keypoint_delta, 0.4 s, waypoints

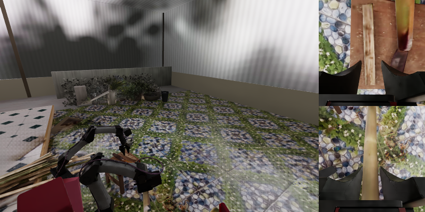R -89 798 710, -5 71 70, 97 -13 20, 38. L -312 881 1175, 43 83 -36, -60 -4 -80, 45. Camera 1171, 0 33 95, 100 0 0

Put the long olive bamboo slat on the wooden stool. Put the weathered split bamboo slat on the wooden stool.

R461532526556423563482444535 L462410512521509524501504547
